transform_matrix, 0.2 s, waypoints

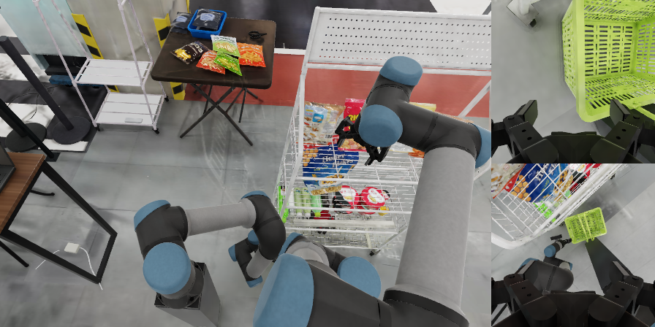R 329 -251 1212, 1 -1 -100, -66 -75 0, 85. L 261 -97 250, -15 -34 -93, -38 -85 37, 85. Camera -165 48 1849, 56 2 -83, 6 -100 2
right matrix: 0.751 -0.661 0.006 0.329 -0.661 -0.751 -0.005 -0.251 0.008 0.000 -1.000 1.212; gripper: 0.085
left matrix: 0.911 -0.382 -0.152 0.261 -0.411 -0.846 -0.339 -0.097 0.001 0.371 -0.929 0.250; gripper: 0.085

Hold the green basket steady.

right matrix: 0.751 -0.661 0.006 0.316 -0.661 -0.751 -0.005 -0.277 0.008 0.000 -1.000 1.201
left matrix: 0.919 -0.364 -0.150 0.258 -0.394 -0.852 -0.344 -0.106 -0.002 0.375 -0.927 0.244
